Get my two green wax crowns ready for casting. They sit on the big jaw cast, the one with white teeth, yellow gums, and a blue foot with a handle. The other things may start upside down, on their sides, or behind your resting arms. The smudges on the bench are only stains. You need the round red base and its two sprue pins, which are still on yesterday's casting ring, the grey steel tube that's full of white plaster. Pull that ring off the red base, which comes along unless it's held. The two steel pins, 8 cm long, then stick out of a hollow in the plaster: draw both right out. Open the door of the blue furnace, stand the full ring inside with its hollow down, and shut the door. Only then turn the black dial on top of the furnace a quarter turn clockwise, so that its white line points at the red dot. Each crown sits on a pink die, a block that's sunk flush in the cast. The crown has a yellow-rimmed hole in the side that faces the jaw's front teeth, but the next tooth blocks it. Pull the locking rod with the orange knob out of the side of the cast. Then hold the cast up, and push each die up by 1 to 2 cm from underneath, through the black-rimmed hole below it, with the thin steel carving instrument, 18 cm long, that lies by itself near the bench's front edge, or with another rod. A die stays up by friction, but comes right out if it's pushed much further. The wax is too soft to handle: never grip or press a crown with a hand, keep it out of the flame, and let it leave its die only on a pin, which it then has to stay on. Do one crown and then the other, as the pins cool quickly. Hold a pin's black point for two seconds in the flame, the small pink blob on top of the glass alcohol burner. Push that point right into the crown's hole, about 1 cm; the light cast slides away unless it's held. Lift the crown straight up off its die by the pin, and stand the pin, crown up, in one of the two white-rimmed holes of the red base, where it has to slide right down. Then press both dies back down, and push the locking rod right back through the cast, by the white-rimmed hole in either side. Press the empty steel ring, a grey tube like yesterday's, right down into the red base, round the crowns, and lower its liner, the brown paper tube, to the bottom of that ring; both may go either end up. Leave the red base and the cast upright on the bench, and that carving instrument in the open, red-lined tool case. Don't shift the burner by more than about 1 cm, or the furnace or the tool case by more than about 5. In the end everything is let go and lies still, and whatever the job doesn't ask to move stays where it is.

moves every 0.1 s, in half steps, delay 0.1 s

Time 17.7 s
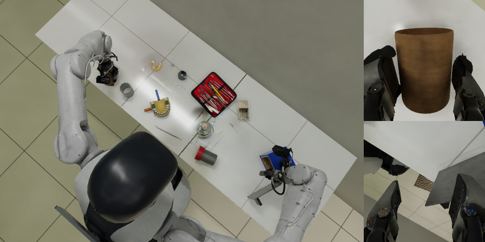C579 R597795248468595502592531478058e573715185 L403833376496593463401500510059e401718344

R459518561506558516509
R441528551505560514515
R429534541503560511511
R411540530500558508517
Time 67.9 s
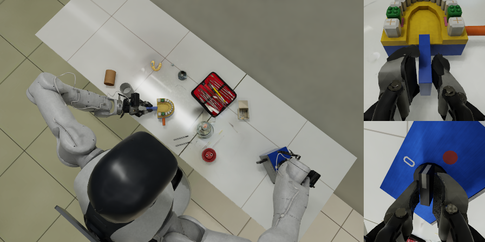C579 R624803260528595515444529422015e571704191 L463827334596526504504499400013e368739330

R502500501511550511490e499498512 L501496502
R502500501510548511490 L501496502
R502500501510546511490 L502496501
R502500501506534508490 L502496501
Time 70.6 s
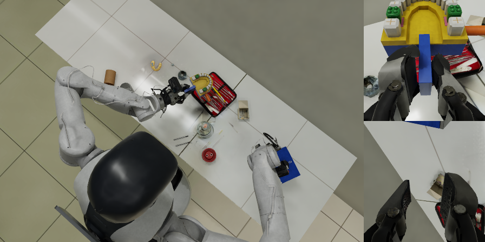C579 R597791281537589526418545464035e572707190 L513793350585526545547500412013e388745339

R399502577509492488500 L510494501
R399502577509490490505
R401500575507490487505
R403500576507492487506e490520593
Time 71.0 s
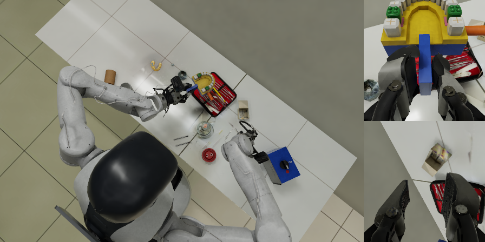C579 R578790297544583534425555464039e572708205 L515791350585526546548499412013e390745339

R401500577507492487500e485528595
R399504577509492490500
R401500577507492489500
R403498576507494489500
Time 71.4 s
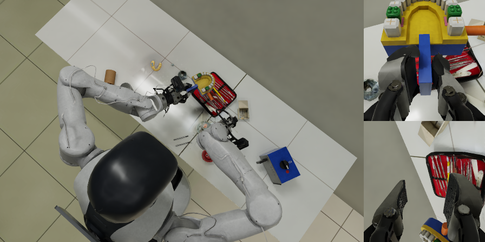C579 R561790311549577541431563465043e568711222 L515792350585526546548499412013e390745339

R403496578507494487500
R408498573507492487500
R413500570509492488500
R439502552509494488500
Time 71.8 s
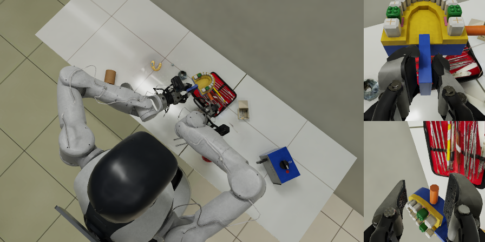C579 R540789328554569548439572467044e555712243 L515792350585526546548499412013e390745339

R457504538509494490500 Le495510495
R483504516504498493500 Le495510495
R495504503e487492509 L498504499
Re493490502 L497506497
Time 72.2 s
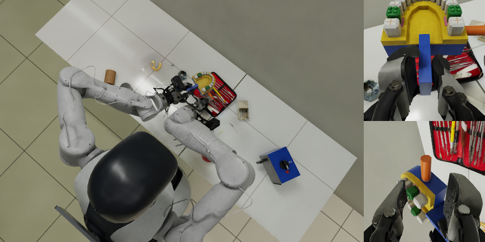C579 R533789334556563553444576468044e548713251 L515791350585526546548499412013e390746339

L499504498
L499504498
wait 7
R511512507500500500491
R519522515499500502491
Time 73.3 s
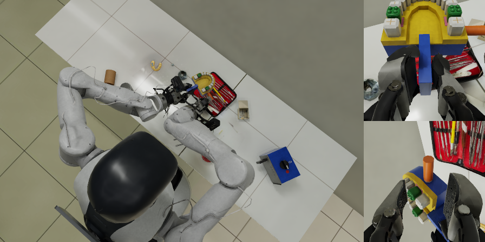C579 R533789335557563553444577469042e547713251 L515792350585526546548499412013e390746339

R523530516498500501487
R524530517498500499492
R521526514500500500495e497510505
R516520510e495506505
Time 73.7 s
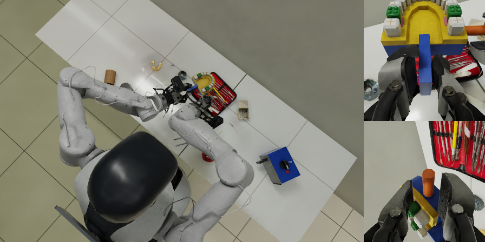C579 R538795338556564553444576468029e547716252 L515792350585526546548499412013e390746339

R509508506500500500471
R502504501498500499472
R498504499498500499485
R500502500498500499487
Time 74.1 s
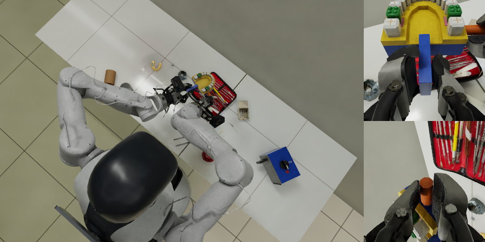C579 R539796340556563553444576468014e547716252 L515792350585526546548499412013e390746339

R501502498500500500487
R501502498500500500487
hold
hold
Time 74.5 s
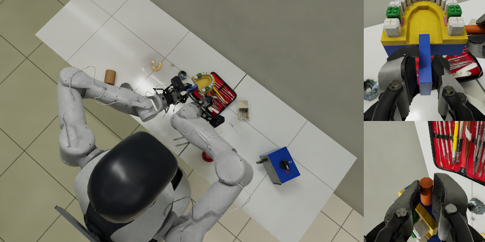C579 R539796340557563553444576468014e546716253 L515792350585526546548499412013e390746339

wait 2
R511502480
R523502461
R534500441
R539498430
R546498419
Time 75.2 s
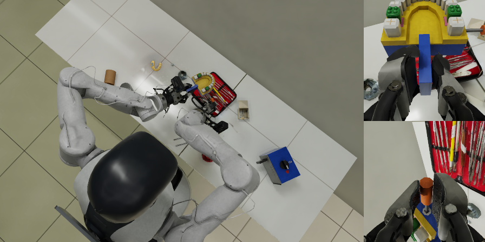C579 R544797331556564553444576468014e552714247 L515792350585526546548499412013e390746339

R550498414
R539498432
R527498451e533502453
R512498476e520508472
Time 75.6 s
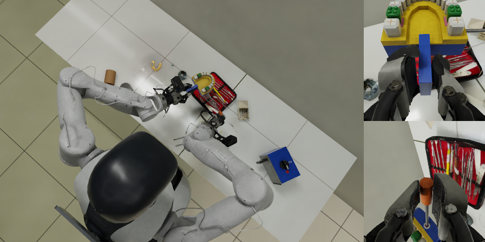C579 R553796316557563553444577468014e561710236 L515792350585526546548499412013e390746339

R503502490
R496498501
R497498503
R497498503
R497498503
R497498503
R497498503
hold
